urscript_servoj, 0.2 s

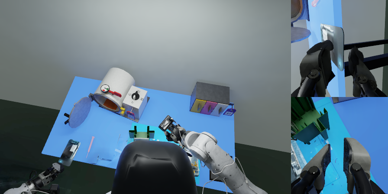R joints -58 -41 58 -126 -37 -4 62, 417 -91 206, 51 57 -64, 79 -60 9, 17. L joints 123 -23 -77 -68 108 39 53, 233 467 14, 69 -61 -38, -41 11 -91, 20. Camera 64 4 1167, 48 2 -87, 5 -100 1
servoj([-1.0120, -0.7198, 1.0135, -2.2042, -0.6521, -0.0611, 1.0801]) # right
rq_move(219) # right
servoj([2.1523, -0.4072, -1.3408, -1.1925, 1.8823, 0.6873, 0.9319]) # left
rq_move(212) # left

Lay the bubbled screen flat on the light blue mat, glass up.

servoj([-0.8054, -0.8654, 0.9004, -2.1110, -0.5351, -0.2171, 1.2611]) # right
rq_move(220) # right
rq_move(213) # left
